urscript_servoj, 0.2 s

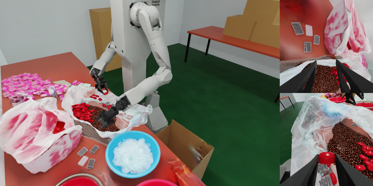R joints 3 -28 40 98 -2 -7 51, 324 70 174, -5 90 -43, 100 2 -7, 39. L joints -12 20 17 -94 74 47 -14, 526 425 196, 72 -24 -66, 37 -66 65, 47. Torso joints -100. Base. Camera 720 1208 967, -45 -69 -56, -84 55 0
servoj([0.0568, -0.4887, 0.6988, 1.7060, -0.0299, -0.1140, 0.8879]) # right
rq_move(145) # right
servoj([-0.2093, 0.3424, 0.2885, -1.6378, 1.2897, 0.8202, -0.2415]) # left
rq_move(123) # left
set_torso([-0.100])
set_base([0.000, 0.000, 0.0000])

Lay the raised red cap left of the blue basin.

servoj([0.0411, -0.4358, 0.7106, 1.6521, -0.0809, -0.0009, 0.9298]) # right
rq_move(174) # right
servoj([-0.3148, 0.3504, 0.3066, -1.6686, 1.3622, 0.7999, -0.1059]) # left
rq_move(124) # left
set_base([0.000, 0.000, -0.0002])
